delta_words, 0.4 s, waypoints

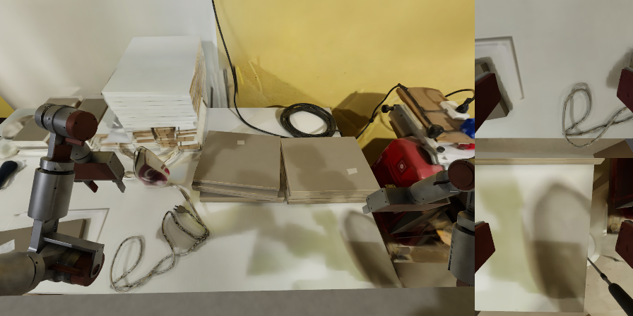R 433 640 329, 1 97 26, 100 -1 2, 84. L -432 625 405, -2 100 0, 100 2 0, 84. Base. Head 0 50. Camera 818, -1 76 65, 100 1 0

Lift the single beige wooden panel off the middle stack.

R right 0 L right 0 B516489500
